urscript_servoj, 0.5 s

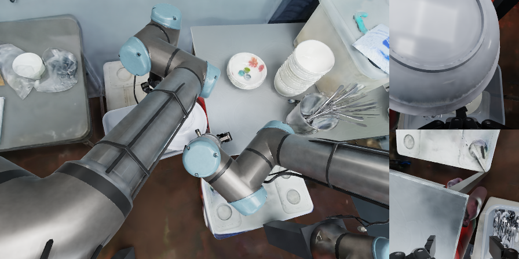R joints 125 -69 118 -144 -117 24, 424 -88 38, 32 -33 -89, -10 92 -38, 74. L joints 51 -45 68 -99 -90 -47, 619 63 34, -19 15 -97, -12 98 18, 0. Camera 259 88 701, 31 -18 -93, -22 -97 11
servoj([2.1807, -1.2041, 2.0647, -2.5138, -2.0412, 0.4262]) # right
rq_move(38) # right
servoj([0.8856, -0.7853, 1.1849, -1.7230, -1.5792, -0.8217]) # left
rq_move(255) # left

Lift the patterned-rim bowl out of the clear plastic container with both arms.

servoj([2.1646, -1.2272, 2.0847, -2.5352, -2.0419, 0.4091]) # right
rq_move(39) # right
servoj([0.8699, -0.7830, 1.1680, -1.7050, -1.5932, -0.8354]) # left
